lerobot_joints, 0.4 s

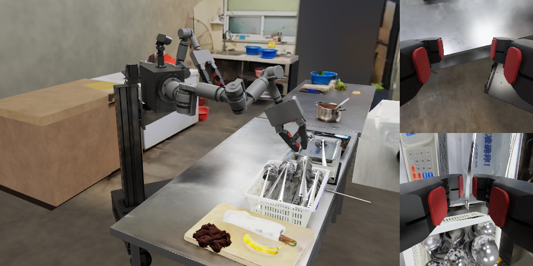R joints -7 26 35 -85 63 98 -29, 647 -656 168, 42 -24 -87, 56 -69 46, 43. L joints -166 -81 104 -98 -74 125 0, 545 196 349, 20 -58 -79, -94 -35 1, 106. Torso joints 513. Base. Camera -575 -2053 900, 38 86 -34, 91 -40 0
{"right_j1.pos": -6.7, "right_j2.pos": 26.4, "right_j3.pos": 35.4, "right_j4.pos": -85.4, "right_j5.pos": 62.7, "right_j6.pos": 98.5, "right_j7.pos": -29.4, "right_grip.pos": 40, "left_j1.pos": -165.5, "left_j2.pos": -80.7, "left_j3.pos": 103.7, "left_j4.pos": -97.7, "left_j5.pos": -74.2, "left_j6.pos": 125.4, "left_j7.pos": 0.0, "left_grip.pos": 100, "t1.pos": 512.7, "forward.pos": 0.0, "left.pos": 0.0, "turn_left.pos": 0.0}

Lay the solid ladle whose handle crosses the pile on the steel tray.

{"right_j1.pos": -2.3, "right_j2.pos": 27.3, "right_j3.pos": 36.2, "right_j4.pos": -85.6, "right_j5.pos": 63.3, "right_j6.pos": 104.5, "right_j7.pos": -29.7, "right_grip.pos": 65, "left_j1.pos": -165.5, "left_j2.pos": -80.7, "left_j3.pos": 103.7, "left_j4.pos": -97.7, "left_j5.pos": -74.2, "left_j6.pos": 125.4, "left_j7.pos": 0.0, "left_grip.pos": 100, "t1.pos": 512.7, "forward.pos": 0.0, "left.pos": 0.0, "turn_left.pos": 0.0}
